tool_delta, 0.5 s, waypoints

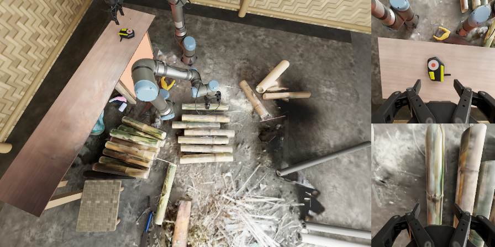R 191 1125 521, 0 100 -1, -1 -1 -100, 88. L -450 697 957, 0 100 0, -23 0 -97, 87. Camera 1230, 0 96 28, 100 0 0

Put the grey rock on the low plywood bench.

R421590432513502469499 L500500500500500500501
